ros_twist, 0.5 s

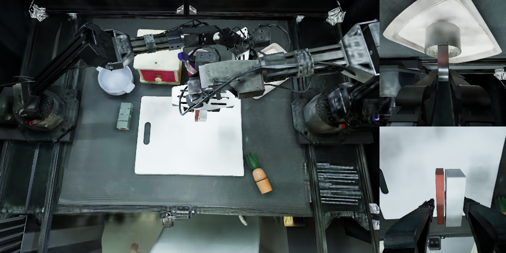R -27 -47 176, 9 -1 -100, -4 -100 1, 32. L 171 -248 81, -5 -78 -62, 100 -7 0, 8. Camera -240 -10 775, 26 -1 -97, 1 -100 1

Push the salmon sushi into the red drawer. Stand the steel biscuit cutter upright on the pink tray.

right_twist: {linear: {x: 0.000, y: 0.000, z: 0.000}, angular: {x: 0.00, y: 0.00, z: 0.00}}
right_gripper: {position: 0.000}
left_twist: {linear: {x: -0.001, y: 0.001, z: 0.000}, angular: {x: 0.00, y: 0.00, z: 0.00}}
left_gripper: {position: 0.034}
